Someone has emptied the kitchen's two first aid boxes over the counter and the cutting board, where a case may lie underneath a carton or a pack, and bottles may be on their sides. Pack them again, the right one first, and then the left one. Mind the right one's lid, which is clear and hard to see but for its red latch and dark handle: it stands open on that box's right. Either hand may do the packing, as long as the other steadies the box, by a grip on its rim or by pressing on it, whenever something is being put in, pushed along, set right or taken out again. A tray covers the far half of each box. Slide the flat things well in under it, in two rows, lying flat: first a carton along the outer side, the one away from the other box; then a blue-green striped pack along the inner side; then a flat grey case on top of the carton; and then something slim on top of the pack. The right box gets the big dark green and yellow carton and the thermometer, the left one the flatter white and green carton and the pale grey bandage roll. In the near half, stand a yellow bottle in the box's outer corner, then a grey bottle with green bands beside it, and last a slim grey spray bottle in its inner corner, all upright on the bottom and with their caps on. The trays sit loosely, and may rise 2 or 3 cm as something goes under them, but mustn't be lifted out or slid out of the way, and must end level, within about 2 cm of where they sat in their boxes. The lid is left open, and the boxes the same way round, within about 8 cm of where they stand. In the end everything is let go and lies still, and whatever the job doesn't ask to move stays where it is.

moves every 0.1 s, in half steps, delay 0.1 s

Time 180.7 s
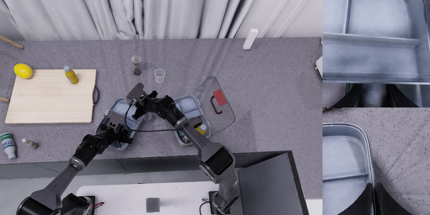C567 R480732355450579535557500582003 L471741330535580548588488454024

R500506498 L500494498
R500506498 L500494498
R500506498 L502494498
R500506498 L500494498
R500506498 L500496498
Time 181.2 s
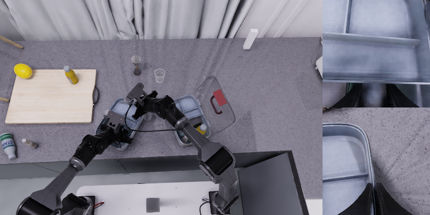C567 R480732355450579535557500582003 L471741330536580548588488455024

R500506498 L500496500
R500506498
R500506498
R500506498
R500506498 L500498500502502500514
R500506498 L500498500500502500509
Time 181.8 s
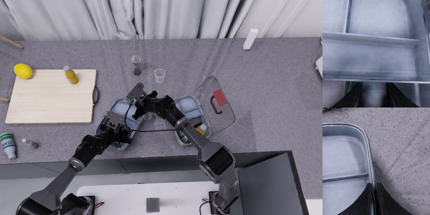C567 R480732355450579535557500582003 L471741329536580548588487455024

R500506498 L500498500500500500507
R500506498
R500506498
R500506498
R500506498 L498488492502502502500
R500506498 L495476484504504504500
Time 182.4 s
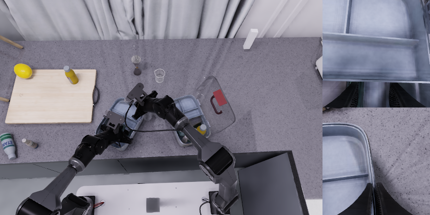C567 R480732355450579535557500582003 L471741329536580548588487455033

R500506498 L495462480
R500506498 L495454482502500504500
R500506498 L493444484504496504500
R500506498 L491440486504494504500
R500506498 L483434487509496510523
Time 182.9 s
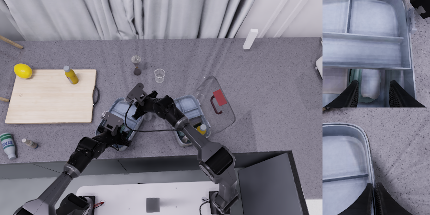C567 R480732355450579535557500582003 L470732325535580550589490455033

R500506498 L477430489513496517523
R500506498 L455430512513488521513
R500506498 L434430535509478524500
R500506498 L410442570503468524500
R500506498 L389454595497458522500
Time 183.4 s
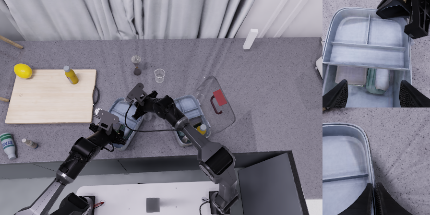C567 R480732355450579535557500582003 L463717326523579557592501462055

R500506498 L380476612493456520500
R500506498 L378488618491458516500
R500506498 L380494620491462512500
R500506498 L380496620494466508500
R500506498 L382498620498470502500
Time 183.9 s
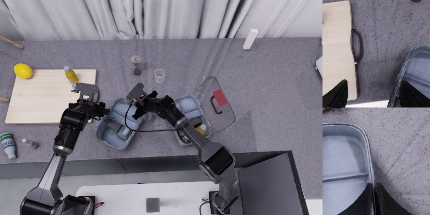C567 R480732355450579535557500582003 L440712349499583556599507491055

R500506498 L386498619502472500500
R500506498 L388496617508476496500
R500506498 L388494615512478497500
R500506498 L397490603514482495500
R500506498 L407484596518486497500
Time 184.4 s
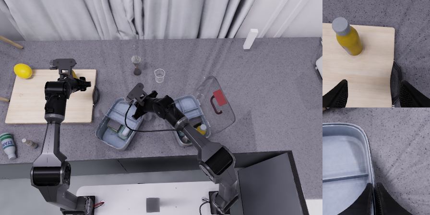C567 R480732355450579535557500582003 L417714373491582556599503511055

R500506498 L428480575518490497500
R500506498 L445476557518494499500
R500506498 L466472532516498501500
R500506498 L481468515514500503500
R500506498 L490466506512500505500
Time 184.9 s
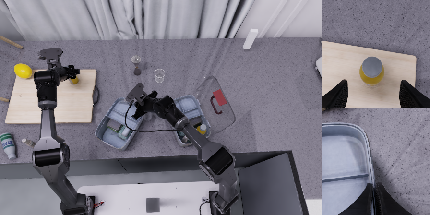C567 R480732355450579535557500582003 L406716386491580559598499518055

R500506498 L492464502512500505500
R500506498 L492464502510500504500
R500506498 L492466502510500504500
R500506498 L494470500510500502500
R500506498 L494478498506500502500
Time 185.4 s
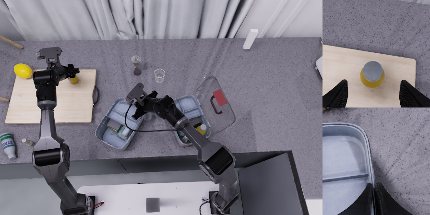C567 R480732355450579535557500582003 L405715387490578561598499517055

R500506498 L496482498
R500506498 L498492496
R500506498 L500496498
R500506498
R500506498
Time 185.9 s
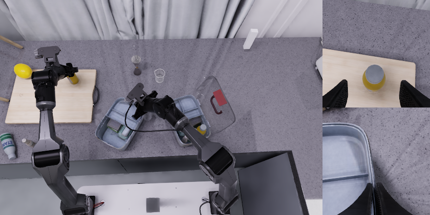C567 R480732355450579535557500582003 L405712387490577563599499517055

R500506498
R500506498 L497520514
R500506498 L497540530
R500506498 L496554540
R500506498 L496564546
R500506498 L496548534
R500506498 L499530520
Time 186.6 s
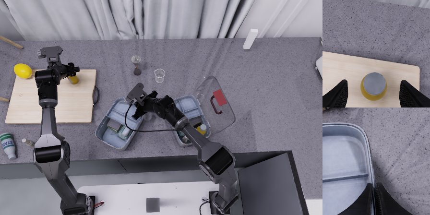C567 R480732355450579535557500582003 L404719391490577563599499517055

R500506498 L499512512
R500506498 L500506508
R500506498 L500506508
R500506498 L500508508
R500506498 L502508506
R500506498 L502506504
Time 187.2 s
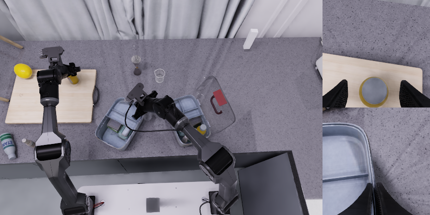C567 R480732355450579535557500582003 L404721393490577563598499517055

R500506498
R500506498
R500506498
R500506498 L502500500500500500460
R500506498 L502502500500500500460
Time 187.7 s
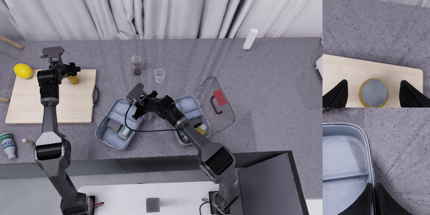C567 R480732355450579535557500582003 L404721393490577563598499517049

R500506498 L502502500500500500460
R500506498 L502502500500500500476
R500506498 L502502500500500500476
R500506498 L502502500500500500476
R500506498 L504474494
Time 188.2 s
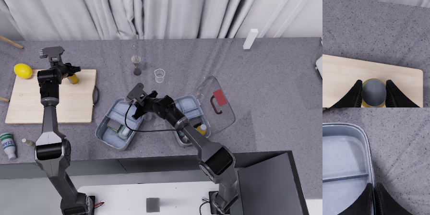C567 R480732355450579535557500582003 L404721393490577563599499517025

R500506498 L507446488
R500506498 L528418457498496500490
R500506498 L545394430498492500490
R500506498 L567394397498488500490
R500506498 L580396376500488500490
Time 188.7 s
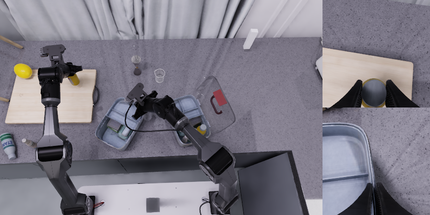C567 R480732355450579535557500582003 L409713387488579560598500519025

R500506498 L585416362504492502490
R500506498 L585440358504494504490
R500506498 L583462358504500504490
R500506498 L581474362506506504490
R500506498 L579492362506512504490
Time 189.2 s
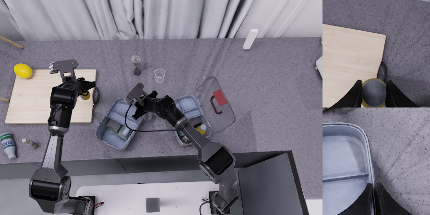C567 R480732355450579535557500582003 L430697359487577563598500520024

R500506498 L579504364506516504490
R500506498 L570520377502518502490
R500506498 L561530391498518500490
R500506498 L542536420494512502490
R500506498 L527538443492508504490
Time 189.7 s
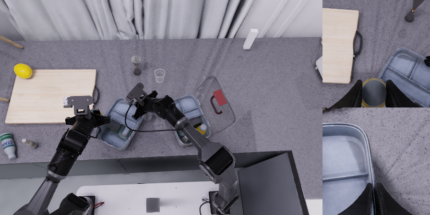C567 R480732355450579535557500582003 L448697328501574567600496503024

R500506498 L509530474494502508490
R500506498 L498522496494498510490
R500506498 L494518510495496512490
R500506498 L491516512495496512490
R500506498 L491516514495496512490
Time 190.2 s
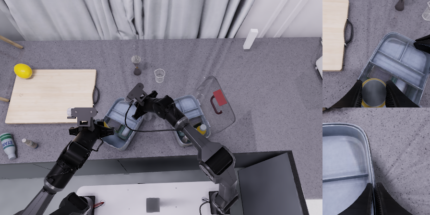C567 R480732355450579535557500582003 L451698324504575566600494501025

R500506498 L491516514495494512490
R500506498 L493516512496496510490
R500506498 L498514510496498508490
R500506498 L500508506
R500506498 L500504502
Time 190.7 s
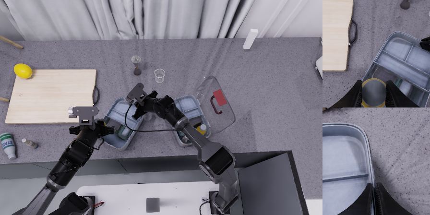C567 R480732355450579535557500582003 L450700325499576565600499502025

R500506498
R500506498
R500506498
R500506498
R500506498 L500524502500498500490
R500506498 L500550504
R500506498 L502574504
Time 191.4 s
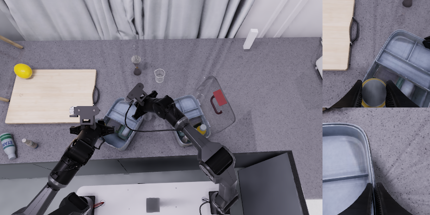C567 R480732355450579535557500582003 L449704325497577564600501503025

R500506498 L504582502
R500506498 L502578500504498496490
R500506498 L500574500506498494490
R500506498 L500562500506500494490
R500506498 L500554500504500496490
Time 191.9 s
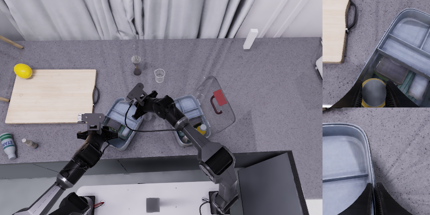C567 R480732355450579535557500582003 L450720325496577563600502504025

R500506498 L498530500
R500506498 L496512500
R500506498 L496502500
R500506498 L494500498
R500506498 L494500498
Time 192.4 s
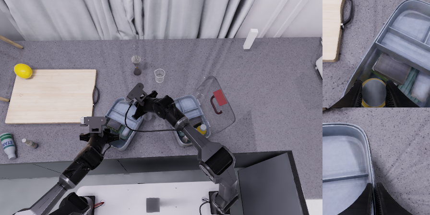C567 R480732355450579535557500582003 L450725326497576564600501503025

R500506498 L494502496
R500506498 L494500498
R500506498 L496500498
R500506498
R500506498
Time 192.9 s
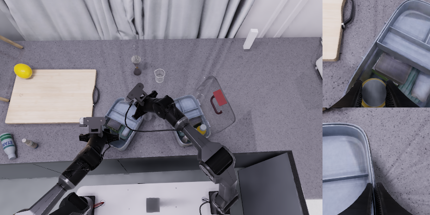C567 R480732355450579535557500582003 L450726325498576565600500504025

R500506498
R500506498 L498500500500500500514
R500506498 L498500500500500500509
R500506498 L498500500500500500507
R500506498
R500506498
R500506498
R500506498 L502488490498514494500
R500506498 L505474482494526490500
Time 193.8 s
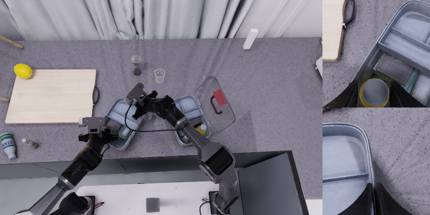C567 R480732355450579535557500582003 L449725325499576565600499503034

R500506498 L509464482498538496500
R500506498 L515458489506544502500
R500506498 L502456492508526494513
R500506498 L490458494505506482513
R500506498 L472464493496472460508
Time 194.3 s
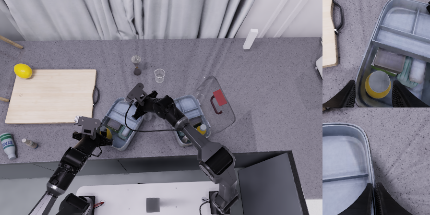C567 R480732355450579535557500582003 L447720322511576564599500483042

R500506498 L461472488489450445500
R500506498 L451482486485432435500
R500506498 L447486483485422431500
R500506498 L445490485485416429500
R500506498 L445492485487414429500
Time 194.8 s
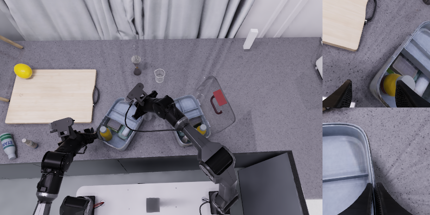C567 R480732355450579535557500582003 L434716319508578562592470525046

R500506498 L443494485491412431500
R500506498 L443494487493412434500
R500506498 L439496487497410434500
R500506498 L437500487499410436500
R500506498 L435500485503408436500
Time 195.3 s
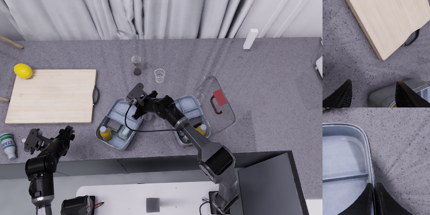C567 R480732355450579535557500582003 L416717314498580560540446574046

R500506498 L433504485505408438500
R500506498 L431508485509408438500
R500506498 L427512484511408440500
R500506498 L423520486515408439500
R500506498 L421528486517408439500
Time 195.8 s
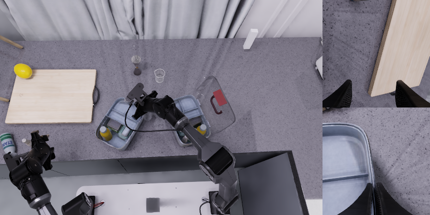C567 R480732355450579535557500582003 L398718307483580558468440573046

R500506498 L418534488521408437500
R500506498 L412536490525408439500
R500506498 L408538491531408439500
R500506498 L406542491535408440500
R500506498 L406546493539408440500
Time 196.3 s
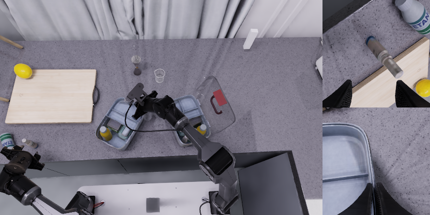C567 R480732355450579535557500582003 L378725300474581552415455527046

R500506498 L406550493543410440500
R500506498 L414548496543416444500
R500506498 L422542498545424448500
R500506498 L442532503540438458500
R500506498 L458522508536450466500
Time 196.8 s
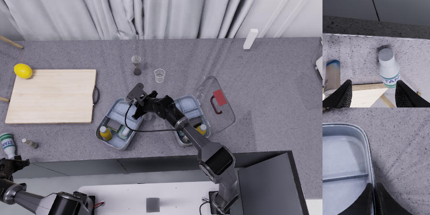C567 R480732355450579535557500582003 L360736294469580551407484468046

R500506498 L479510513527470477500
R500506498 L493502518521482483500
R500506498 L503498520517490487500
R500506498 L507498520517492487500
R500506498 L507496520517494489500
